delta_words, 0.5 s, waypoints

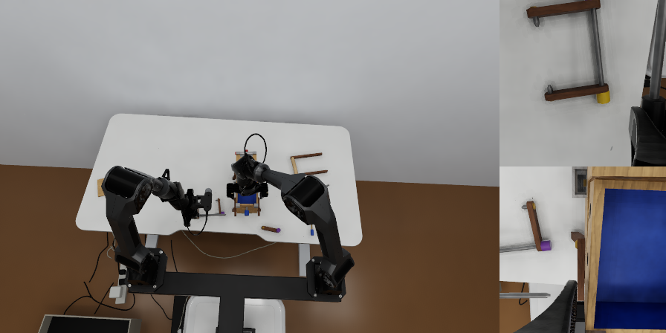R 14 1035 418, 0 100 -1, 100 0 2, 98. L -190 1102 364, 13 99 -8, 2 -8 -100, 14. Camera 1200, 2 89 46, 100 -2 0

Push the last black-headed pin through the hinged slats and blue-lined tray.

R right 1 down 43 cw 1 open 1 L right 0 close 14
